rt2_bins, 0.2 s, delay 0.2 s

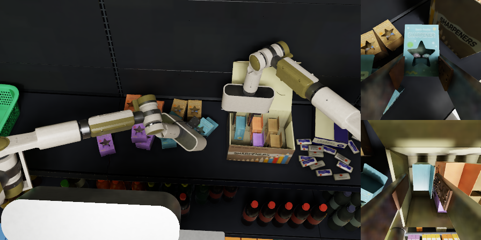R 618 -253 93, 4 0 -100, -4 -100 0, 44. L 571 -106 72, 47 -39 -79, -65 -76 -1, 45. Camera -61 -82 1083, 56 3 -83, 5 -100 0

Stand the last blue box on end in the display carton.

0 128 129 137 128 128 128 86 128 131 137 122 118 122 128
